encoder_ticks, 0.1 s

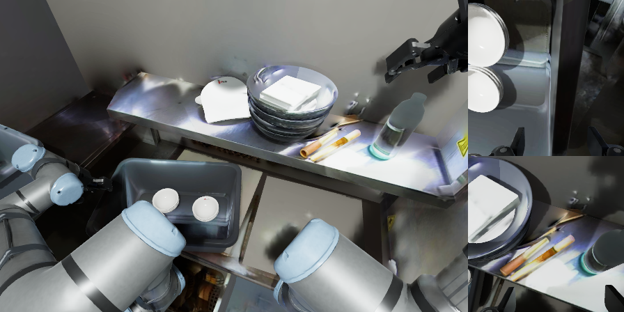R joints 45 -101 42 -52 -69 -43, 374 -356 733, 50 0 -87, 2 -100 1, 87. L joints -37 -79 -119 -66 69 230, 433 501 226, 34 -14 -93, 0 99 -15, 64. Camera -91 1 974, 69 0 -72, 2 -100 2
2555,894,2522,1457,1264,1562,87,1629,1144,690,1300,2830,4668,64

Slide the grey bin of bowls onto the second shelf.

2555,894,2522,1457,1264,1562,87,1632,1150,694,1285,2830,4673,64
